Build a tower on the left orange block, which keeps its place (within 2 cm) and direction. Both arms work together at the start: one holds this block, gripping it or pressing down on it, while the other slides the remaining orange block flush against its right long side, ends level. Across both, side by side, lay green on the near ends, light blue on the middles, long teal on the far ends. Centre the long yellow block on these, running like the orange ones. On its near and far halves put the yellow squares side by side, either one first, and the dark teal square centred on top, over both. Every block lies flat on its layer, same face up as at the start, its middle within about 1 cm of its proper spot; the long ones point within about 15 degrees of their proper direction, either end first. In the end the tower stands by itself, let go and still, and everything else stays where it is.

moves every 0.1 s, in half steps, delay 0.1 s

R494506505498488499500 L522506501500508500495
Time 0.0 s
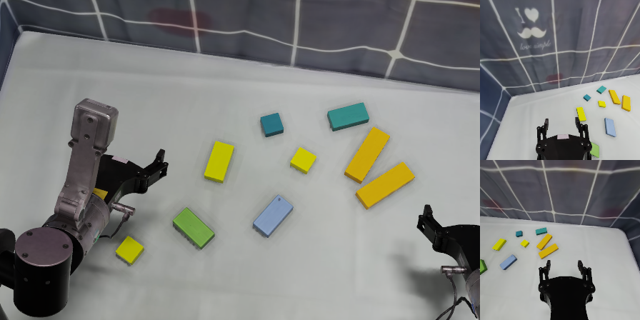C569 R572735325498561579600503500071e577722199 L464729344526556579595501468071e419723226

R487510510496476499500 L544512505500516500495
R484518521492458497500 L575520507500528500487
R477524528494444495500 L596526509500534500490
R482530531492436491500 L614532511499542502483
R478534533490432490500e613406590 L628536513500546500487e480476590
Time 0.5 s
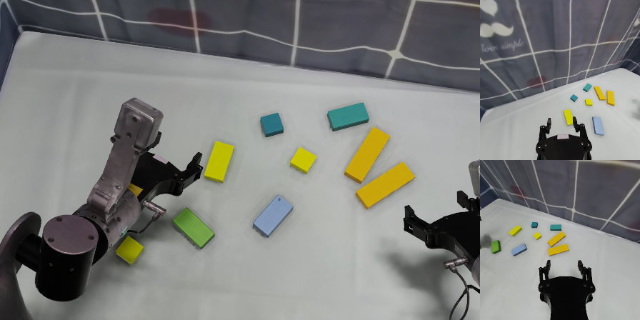C569 R564740329471564571593504535071e595713207 L481733345543556571585501448055e416721234

R484530538492432487500e579414607 L628534516502546501481e494474598
R484530538494430488500 L626538515500546503487
R479526542496430489500 L628534516499548502481
R478524543497432488500 L628534516499548502487
R473524542498438489500 L630532517502546501481
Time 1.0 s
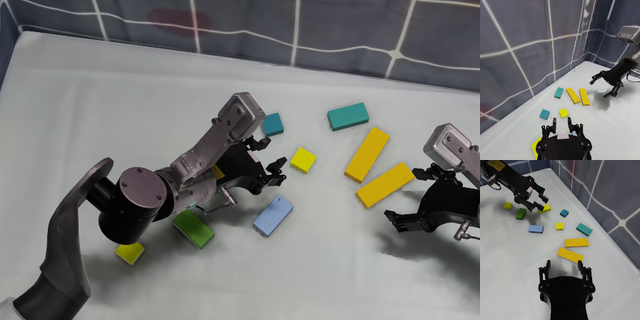C569 R555750336439573531546501589071e606696236 L518744348571556543552500414024e421714259

R474526541498442489500 L631534516502546501487
R480530530499460492500 L615540514500540500488
R486528525501476496500 L598544516499534502494
R496520509498488499500e481478536 L562546511499522502492
R498506503e501478516 L532540507500510503500
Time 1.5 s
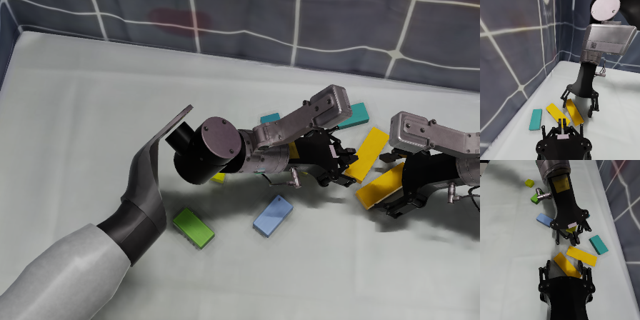C569 R550757342435576510515500599071e595690257 L545754351582555517521500402000e439706277

R509502502 L510528503
R507502500 L506508499
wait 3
L504504495
L504514491
L504518491
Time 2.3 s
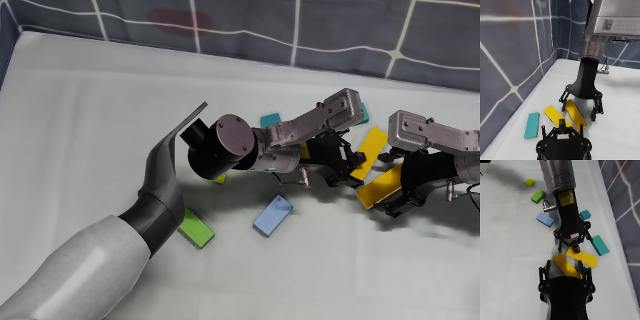C569 R551757342436576509515500599071e595688259 L547758351581556516519500402000e444704279

L501520496
L501518498
L500512500
L500508500
L500506500
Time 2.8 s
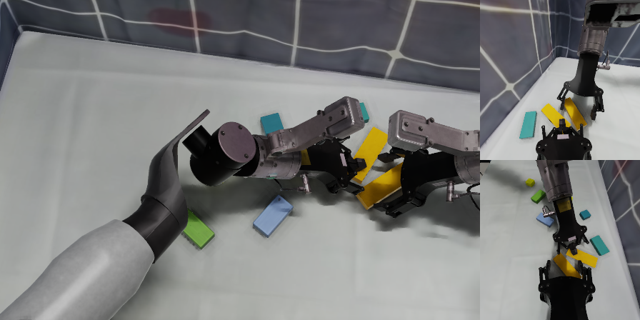C569 R551757342436576509515500599071e595688259 L547761350581556516519500402000e445705279

L498506499
L498508499
L498508499
L498510499
L498510499
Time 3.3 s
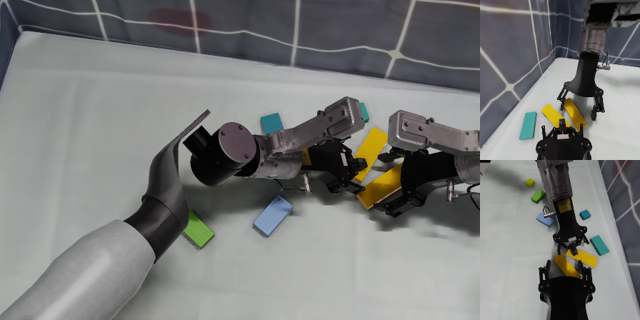C569 R551757342436576509515500599071e595688259 L547761350581556516519500402000e446705279

L496510499
L496510499
L496510499
L496510499
R499512502 L494510498
R499526502 L494510498
R496532499 L494510498
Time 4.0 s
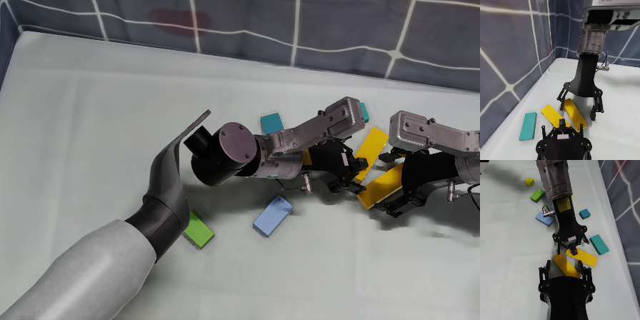C569 R552758343436576510515500599071e595688259 L548761350582555516519500402000e446705279

R497532498 L494510498
R497520498 L494510498
R497512498e501492506 L494512498
R498506499500500500483e505488504 L494512498
R506504499500500497483 L494512498
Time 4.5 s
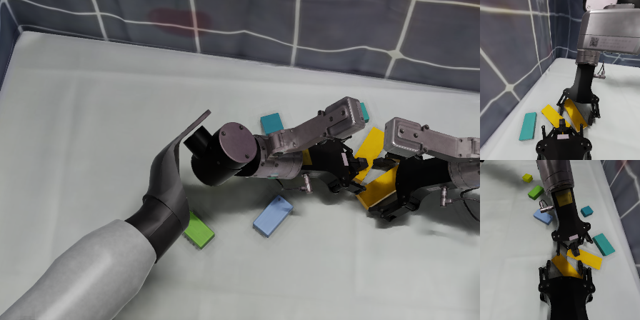C569 R551763343436576510515500599068e592689261 L548761350582555516519501402000e446705279

R503500500501500498477 L494512498
R497498500500500500486 L494510498
R498500499500500500483 L494510498
R500502497498500499489 L494510498
R500504497498498499487 L494510498
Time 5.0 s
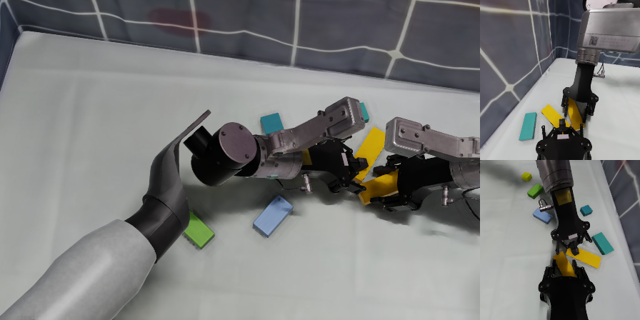C569 R551763343436576510515500599040e593688261 L548761350582555516519501402000e446705279

R500502497500498500490e504488505 L494510498
R500502497500500500486e506486505 L494510498
R504504498500500497487 L495510496
R503504500500500497488 L495510496
R501504498498500499488 L494510498
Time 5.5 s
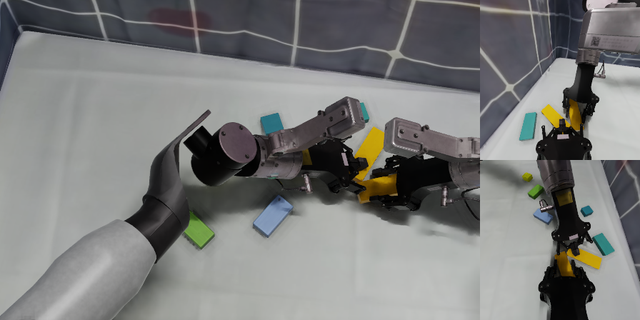C569 R551763343436576510515500599036e594686261 L548761351582555516519501402000e446705279

L494510498
R503504500 L495510496
L494510498
L494510498
L495510496
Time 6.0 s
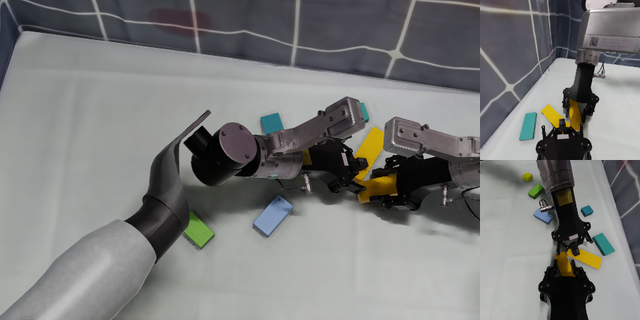C569 R551763343436576509515500599036e595686260 L548761351582555516519501402000e446705279

L494512498
R507504498500512500490 L494512498
R513502500500522500490 L495510496
R522504497501536498490 L495510496
R530504497501548498490 L495510496
R533504492500550500490 L495510496
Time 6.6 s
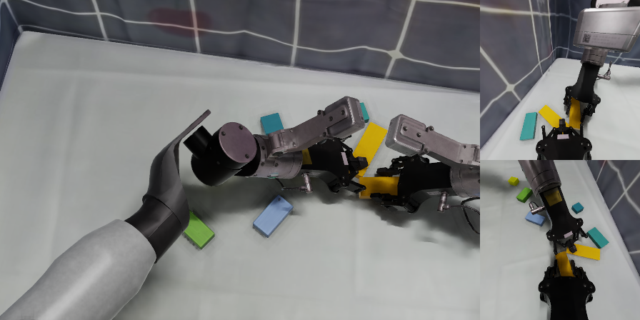C569 R553762344439576523534500594034e601687254 L547761351582555517520501402000e446705279

R532504491498550499490 L495510496
R527506490498550499490 L495510496
R526506489499550502490 L495510496
R523506490499550502490 L495510496
R520506490497550500490 L495510496
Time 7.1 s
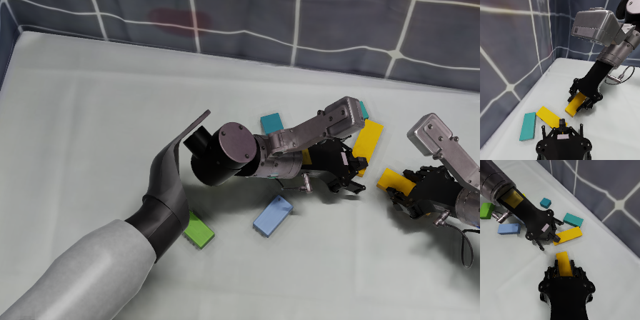C569 R560762344457576549574499567032e609692238 L547761351582555517520501402000e446705279

R515506494497550500490 L495510496
R511506496499550502490 L495510496
R503506500499550502490 L495510496
R499506502498550503490 L495512496
R492506504499550504490 L495512496
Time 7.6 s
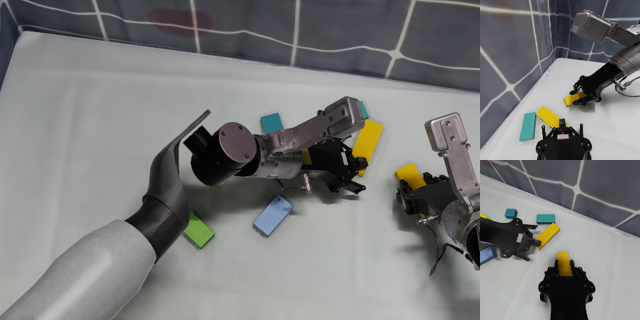C569 R566762345485576563597498525031e604703230 L547761351582555517520501402000e446705279

R491506506499550504490 L495510496
R486506509499550504490 L495510496
R484506511499550504490 L495510496
R483506512499550504490 L495508496
R485506514499550504490 L495508496
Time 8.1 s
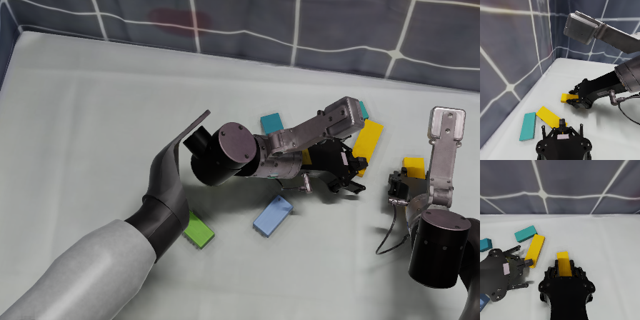C569 R566762349518575563596498474031e581717233 L547761351582555517520501402000e446705279

R484506515499548504504e394516535 L495508496
R485506514499548504500e400504540 L495508496
R484506511498538506490 L497508498
R488504509498526503490 L497508498
R494504505499514502514 L497508498
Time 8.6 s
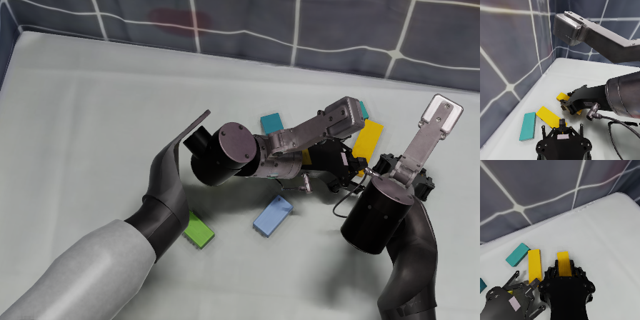C569 R564762351539576552580500440030e561719240 L547761351582556517520501402000e446705279

R496504502499504502513 L497508498
R498504499499500502509 L497508498
L497508498
L497508498
L497508498
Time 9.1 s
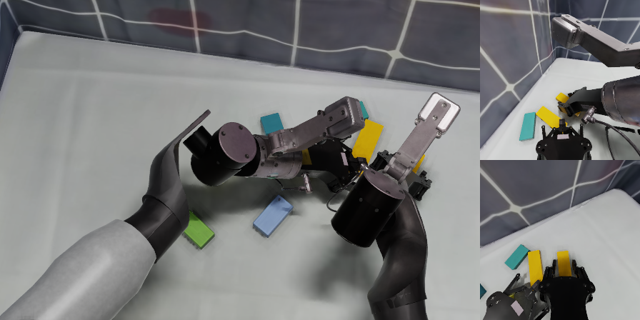C569 R564763351540576551579499439042e560719241 L547761351582556517520501402000e446705279

L497508498
R499480502 L497508498
R500460500 L497508498
R524466478502494501500 L497508498
R549482455502490501500 L497508498
R562508444500492497500 L497506498
R552520451501490498500 L497506498
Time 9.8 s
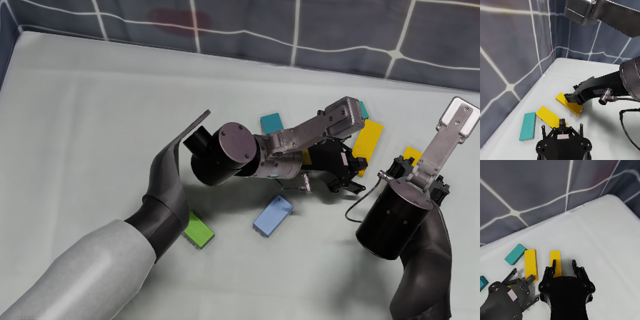C569 R570757346537576553582500443042e563721236 L547761351582556517520501402000e446705279

R521530476500494500500 L497506498
R501536496e492504494 L497506498
R475522514e474502511 L497506498
R468510516 L497506498
R469498522 L497506498
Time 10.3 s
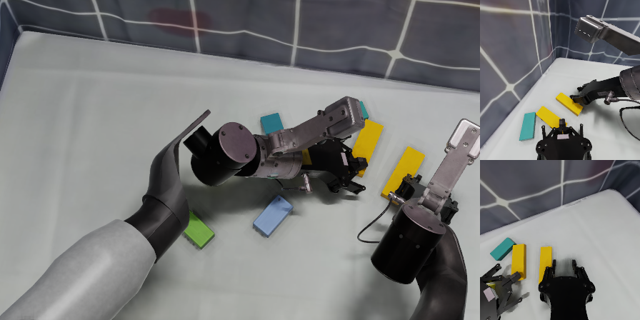C569 R571763344535576554584500445042e566722231 L547761351581556517520501402000e446705279

R470498520 L497506498
R471500518 L497504498
R474500518 L497504498
R484500511 L497506498
R495498504 L497506498
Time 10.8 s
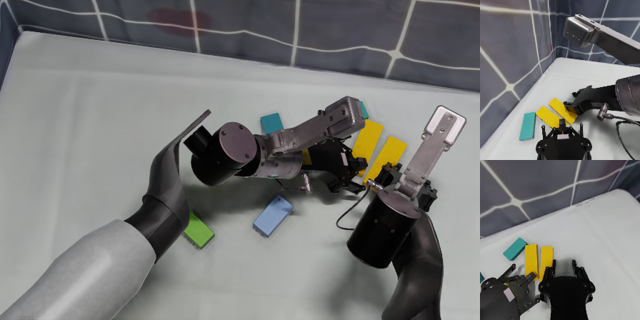C569 R564763348535576554584501446042e562721235 L547761351581556516520500402000e446705279

R505498496 L497506498
R509494494 L497506498
R508496496 L497506498
R504500498 L497506498
L497506498
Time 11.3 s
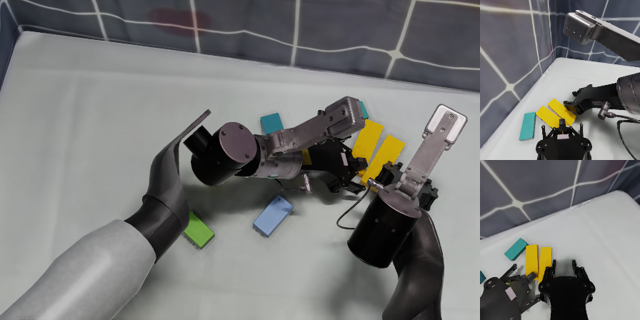C569 R565762347535576555584500446042e562721235 L547761351581556516520500402000e446705279

L497506498
L497508498
L497508498
L497508498
L497506498
L497506498
L495506496500504500500
L495506494500508500500
L492506494499512502500
L492506494499514502500
L492506494500514503500
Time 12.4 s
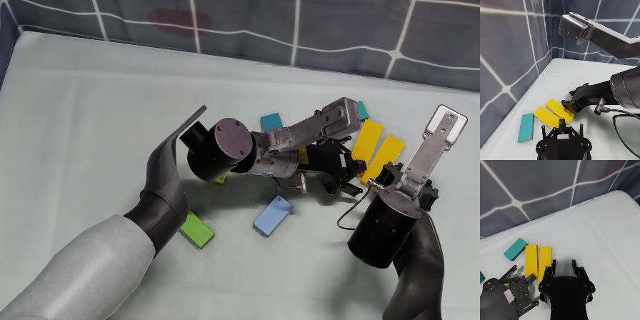C569 R565762347535576554584500446042e562721235 L547761349583555511513500401000e447703280

L492506494500514503500
L491506496499512502500
L492506497499510502500
L494506498
L496506499
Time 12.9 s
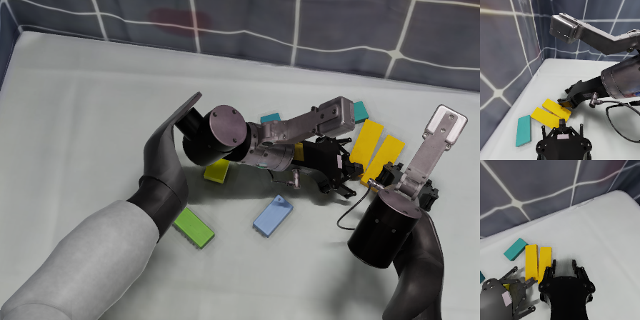C569 R565762347535576554584500446042e562721235 L546761348584555502502500400000e450700283

L497506500
L497506500
L497504500
L497504500
L497504500
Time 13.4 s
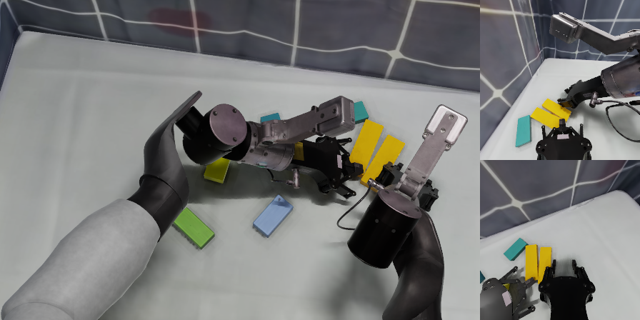C569 R565762347535576554584500446042e562721235 L546761348584555501502500400000e450700283

L496502499
L496502499
L497504500
L499504502
hold
L497502500
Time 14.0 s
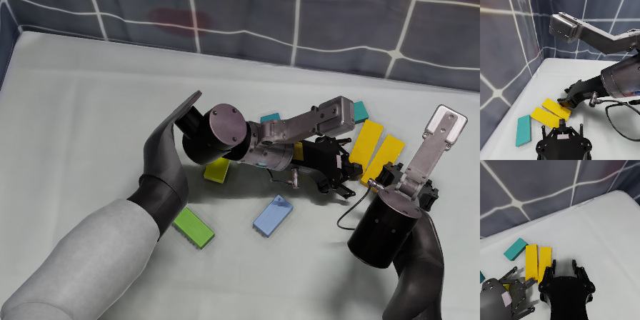C569 R565762347535576554584500446042e562721235 L546761348583555501502500400000e450700283

L497500500
R493500480495500504507 L496488509502494501500
R487500458491498506507 L496474519502488501500
R478500446488498509518 L493474545501472498500
R476502439488498509514 L495478566501460496500
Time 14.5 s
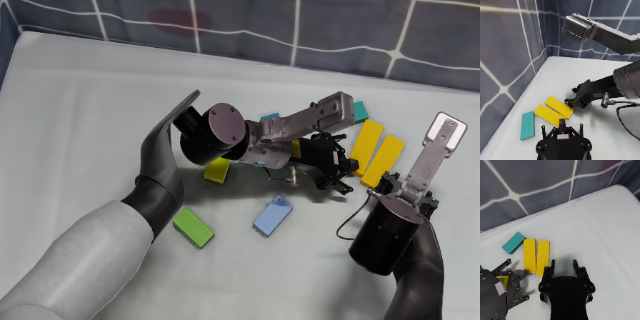C569 R564763341533580551584499446050e561722232 L544760351582557508510500400000e447701282

R471500456491498508516 L495498556500464497500
R467502470491498508510 L498508546500472497500
R466502499496498505506 L508514523501486496500
R469502522 L507516508
R481500518 L514506498
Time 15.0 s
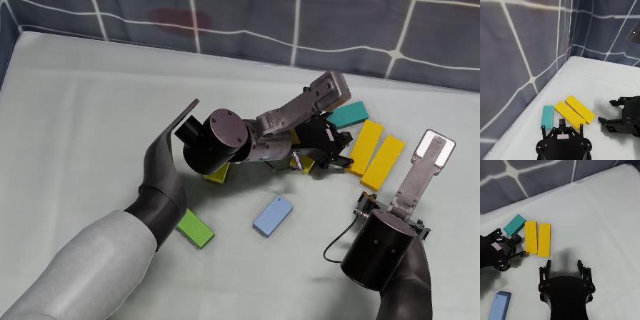C569 R557764334528585545585500447069e557724228 L542763362578556527532500405000e449703280

R491496508 L519500494
R498498503 L520500493
R498498503 L519500492
R498498503 L512500494
L505500496e496496505
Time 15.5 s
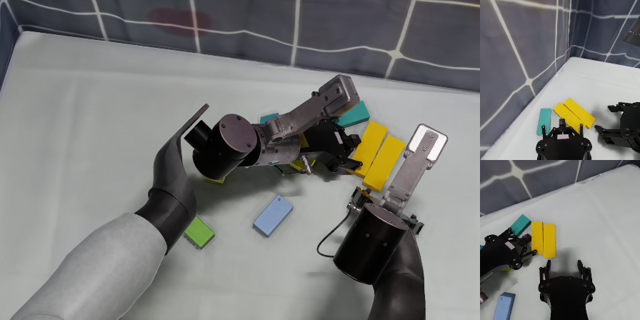C569 R555764335528585545585500448069e556723230 L546763361578556527533500406000e451703280

L498482499e482496507
L493466502
L517464510
L542470514
L552476514
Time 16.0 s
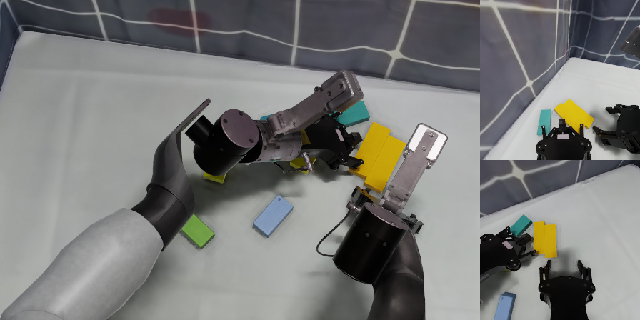C569 R555764336528584546585500448069e556723230 L547760361578557527533500406000e450702281

L549482515
L532488511
L516488505
L505490504
L506490502
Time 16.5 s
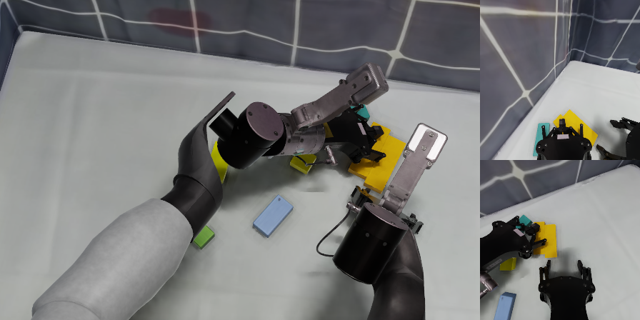C569 R555764336528584546585500448069e556723230 L554759363578556527533500406000e459697283

L506490502
L506488502
L504490501
L502494501
L499498502
hold
